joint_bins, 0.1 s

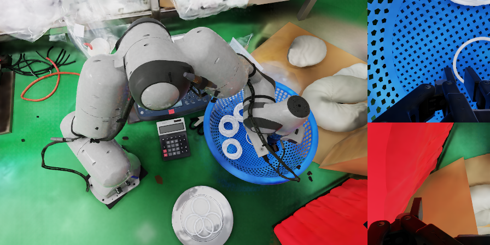R joints -4 -63 -6 -160 -3 126 -9, 348 -361 399, 48 -2 -88, -1 100 -3, 89. L joints -3 29 -32 -120 25 143 -27, 482 -32 63, 2 -1 -100, 44 90 0, 20. Camera 55 3 963, 26 27 -93, 71 -71 0

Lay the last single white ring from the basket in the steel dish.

128 128 128 128 128 128 128 255 129 129 127 128 127 128 130 60
